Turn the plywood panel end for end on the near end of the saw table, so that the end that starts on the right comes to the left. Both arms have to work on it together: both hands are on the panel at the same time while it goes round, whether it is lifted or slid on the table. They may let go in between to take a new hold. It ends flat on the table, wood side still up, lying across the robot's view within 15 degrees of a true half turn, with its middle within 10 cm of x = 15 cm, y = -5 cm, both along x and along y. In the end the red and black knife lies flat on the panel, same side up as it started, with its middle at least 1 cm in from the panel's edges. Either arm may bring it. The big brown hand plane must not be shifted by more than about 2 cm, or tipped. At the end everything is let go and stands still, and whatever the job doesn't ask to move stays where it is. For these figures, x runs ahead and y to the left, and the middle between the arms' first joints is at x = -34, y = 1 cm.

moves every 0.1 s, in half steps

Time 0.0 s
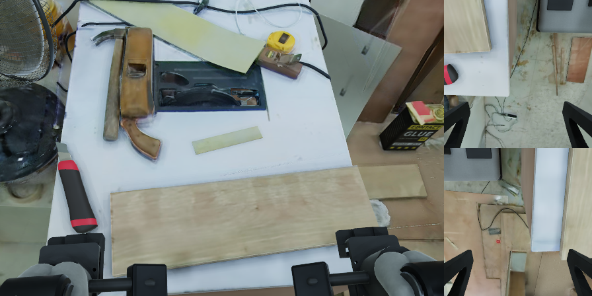C561 R557641267501600502493498600089e615553218 L465639262498600501510501401089e416553203

R495508508502500502460 L516506521500500498460
R493516515504500506460 L534512547502502494460
R488520519507500509460 L547516562505502492460
R493524517505502508460 L548522558503502490460
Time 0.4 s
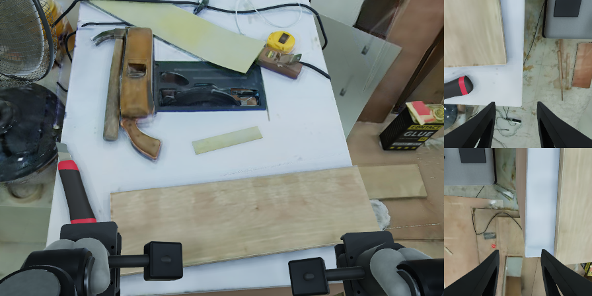C561 R555643270497600505492495600031e615555218 L471641271501600503510503401031e418558210

R491524517505500508461e493502511 L548522558501502490461
R495516514504500504477e491492511 L531514539500500494477e519518536
R493512511504500504500 L535514539500502494500e521518536
R488512523508500507500 L542514553503502492500
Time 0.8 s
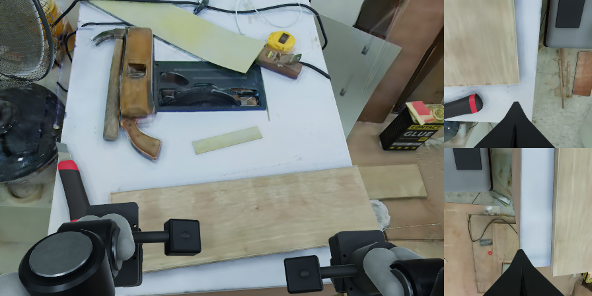C561 R553647272493600507492492599000e615556220 L476644277504600502511501401000e421563217

R490520523508500507500 L549516568505502492500
R493518510 L537512539502504494500
R493516511504500506500 L535516537502504494500
R492518519505502508500e495504508 L538518551503502492500
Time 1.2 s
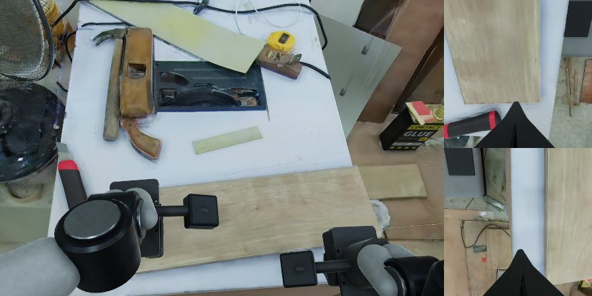C561 R552650275489599511492488599000e615559221 L482647287508600505510504401000e426569223

R492524519505502508500e493506510 L547522562503500490500
R494518506 L539514537502502494500
R491514511504500504500 L535516537502502494500
R493520515506500506500 L540522549503502492500
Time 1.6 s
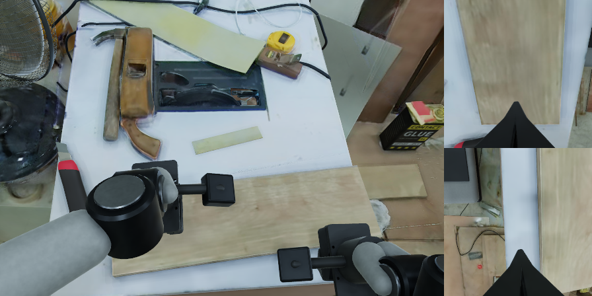C561 R550654278484598514493485599000e614560222 L490651298513599507510506401000e433575230

R493526517505500508500 L543526562503502492500
R495518512504502506500 L539516535500502494500
R495516514506502504500 L537516537502502494500
R491518515508500507500 L540522549503502492500
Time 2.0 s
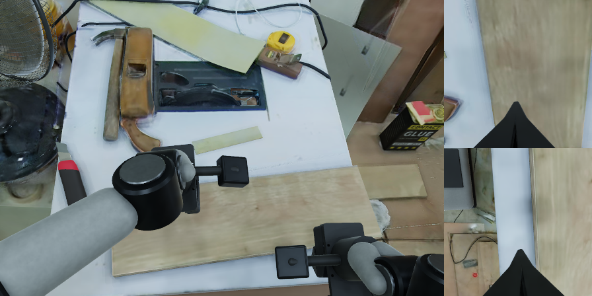C561 R549658280480596517494481598000e614564223 L496654307516598508510507401000e440580235

R493526517505500508500 L542530557503500492500
R497518512504500504500 L538518533501502492500
R497516514506502504500 L540518533501502492500
R493516515508500507500 L535522543502502494500
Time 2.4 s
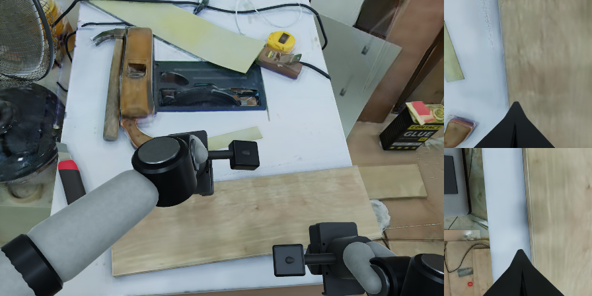C561 R547661283475595520494478597000e613567223 L502659316520597510510508401000e448585239

R495522514506500506500 L533528543502500494500
R497518510 L540522531501502492500
R497508512 L527512520
R497506512504500502500 L519510518
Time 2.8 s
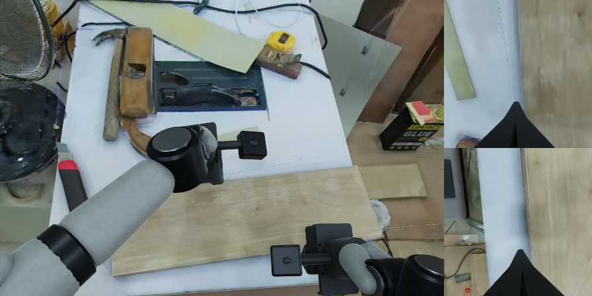C561 R546665284473594520495477597000e613570224 L507662322523597510510508401000e456587242

R499506512506500504500 L515512517502502496500
R501508508 L515514515
R502506506 L513514511
R503504510 L511510509
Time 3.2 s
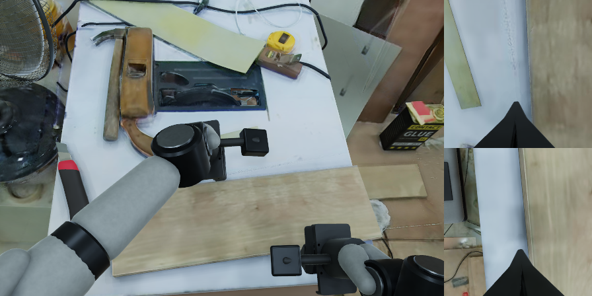C561 R546666284471593521495476597000e613571224 L509664324524596510510508401000e459588243

R501502510504500500500 L513506509
R499504508 L511508509
R501504508504502502500 L509508509500500496500
R501504508 L509508509
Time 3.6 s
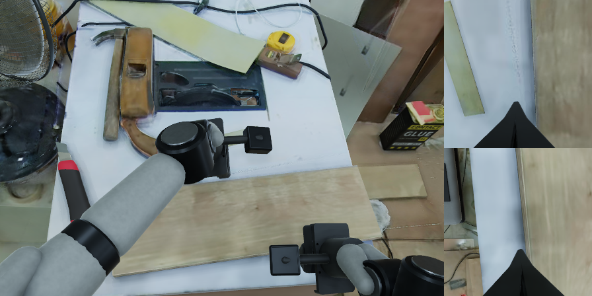C561 R545667285470593523495475597000e613572224 L510665326525596511510508401000e462589244

R504502506 L504506506
R504500506 L504504502
R502498506 L504502500
R502498506 L504502500
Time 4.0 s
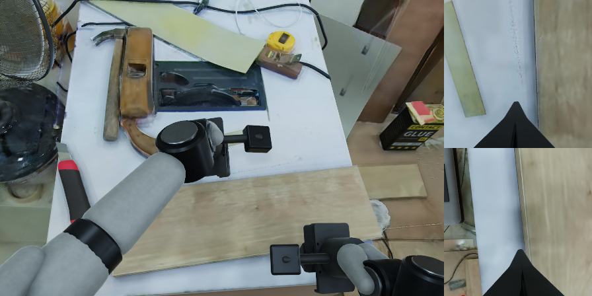C561 R546667285471593523496474597000e613572224 L510666326526596510510508401000e463589244

R502498504 L504502500
hold
hold
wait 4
R500506502 L500506498
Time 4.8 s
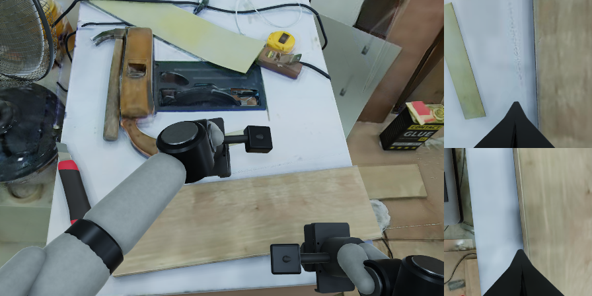C561 R546667286471593524496474596000e613572224 L511666326526596511510508401000e463589244

R500510502 L500510496
R498510502 L500512494498500500500
R496512498 L500512496
R496514500 L502512496496502500500
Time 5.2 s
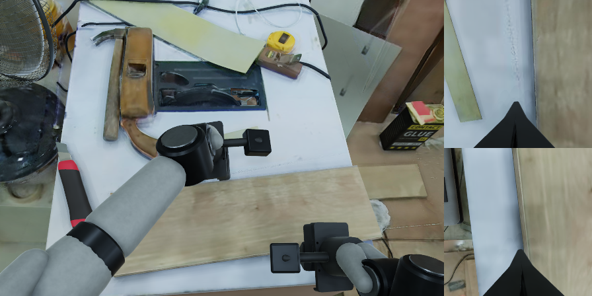C561 R546669286471593524496474597000e612573224 L511668326526596510510508401000e464590244

R498514502 L502510494
R496512500 L502510494
R498512500 L503512492496500500500
R498512500 L503512492
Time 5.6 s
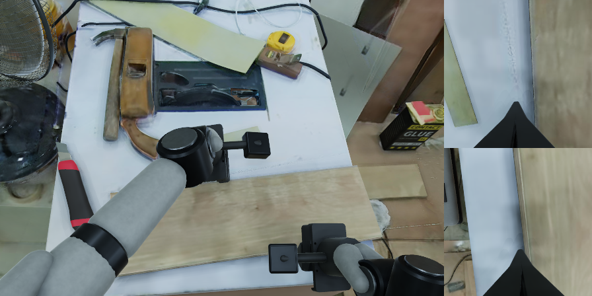C561 R546671286471593524496474597000e612575225 L511670325526596509509507401000e465590244

R498512502 L502510494496500500500
R496510500 L502508496
R496510500 L502510496
R498512500 L502510496
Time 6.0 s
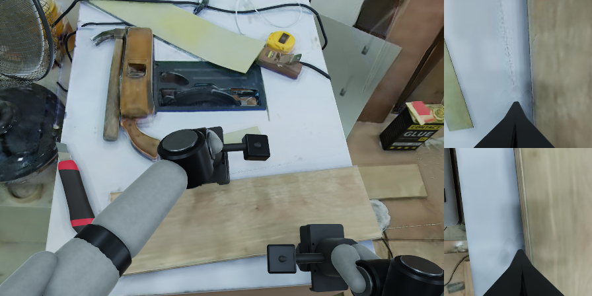C561 R546673287471593524496474597000e611576225 L511672325526596508509505401000e466591244

R498514498 L502512496
R498512498 L500512498
R496510498 L502510498
R498510500 L502508498
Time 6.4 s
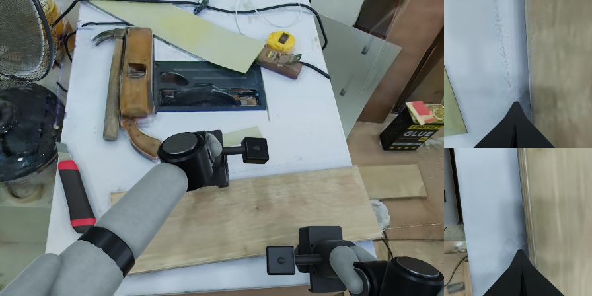C561 R546675287471593524496474597000e611578225 L511674324526596507509505401000e467592244

R498508500 L502506500
R498508498 L500508500
R498510498 L500508500
R498510500 L502508498
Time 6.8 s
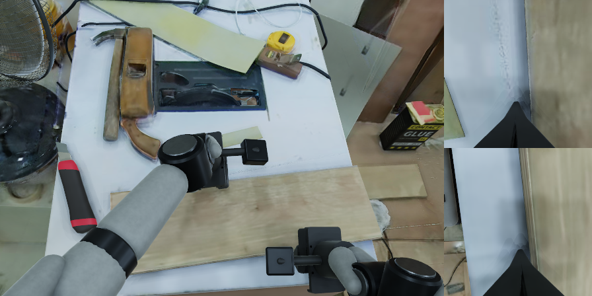C561 R546677287471593524496474597000e611578225 L511676324526596507509505401000e468592244

R496510500 L502506500
R496508500 L500506500
R496508498 L500508500
R500500500 L500500500
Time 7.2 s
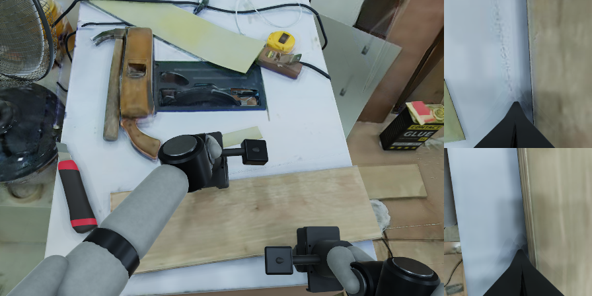C561 R546677287470592524496474596000e610579225 L511676325526596507509505401000e469592244

L500500500
hold
L500498498
hold
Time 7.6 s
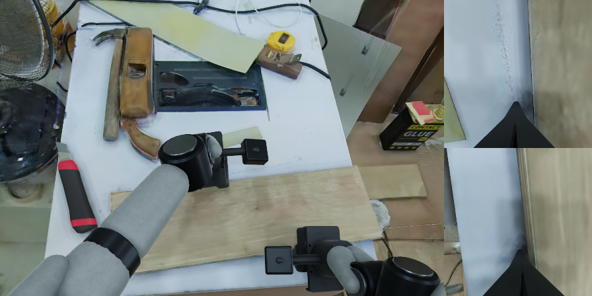C561 R546677287470592524496474596000e610579225 L511676325526596507509505401000e469592244

hold
R498494504 L503490490498502500500
R495488508 L502486480496502500500
R501490508 L498494480494500500500
R507494509 L487502485494500502500
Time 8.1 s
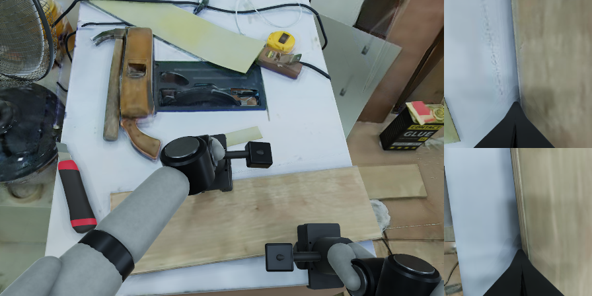C561 R546677288470592524496473596000e610579226 L513675322528596506508504400000e466592243

R517498507498498502500 L492506477494502502500
R527498508498498504500 L494508471492502499500
R543498515498502502500 L495508461488502499500
R551496520498502502500 L494512453486504499500
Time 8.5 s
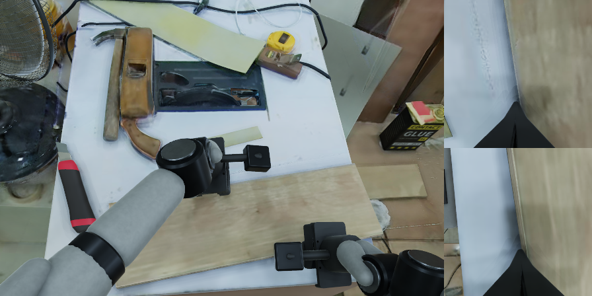C561 R549677288466592520494477597000e612577224 L512674319528596503506501400000e463592242

R554496524498502502500 L498512444484506499500
R556494528498502502500 L501512440482504499500
R552494528498502502500 L507512436482504497500
R546492528500502504500 L511510435484506495500
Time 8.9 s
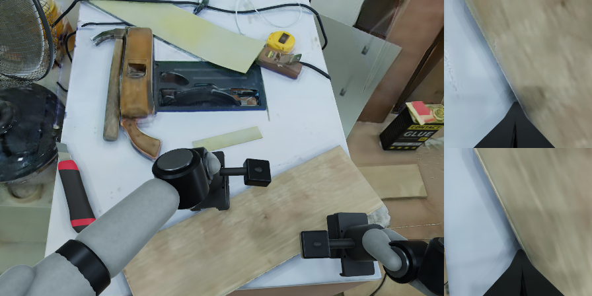C561 R559677292465592518495478598000e613576223 L512674310529596495503493400000e458593240

R542494525 L517508435490506495500
R538496523498500502500 L521506435494504496500
R536496523 L525506438496502496500
R534496523496502500500 L531506438496502494500
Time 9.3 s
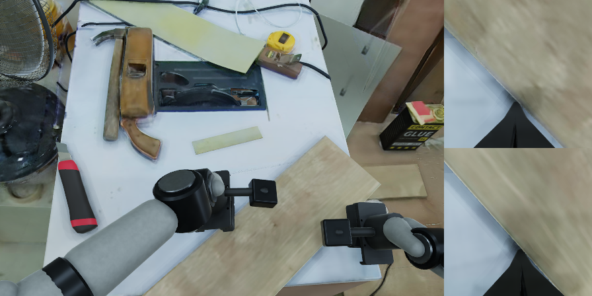C561 R568677297465592518495479598000e614575223 L515674301531595493501492400000e452594237

R529496520 L537506441498504494500
R524496522496500502500 L539506443500504496500
R520498522494498502500 L543504443502502496500
R520500522492498501500 L547504443502502494500
